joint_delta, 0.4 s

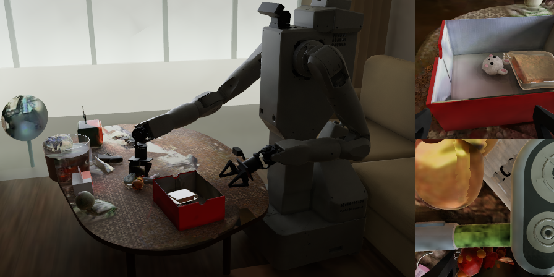R joints -42 -22 46 55 25 -44 67, 711 -160 14, 7 14 -99, 89 -46 0, 47. L joints -31 3 2 -125 4 27 0, 438 248 138, 92 2 -40, 2 -100 1, 89. Camera 1034 1712 892, -31 -89 -34, -94 33 0

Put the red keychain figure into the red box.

R500501502497500499499491 L500500500500500500500499
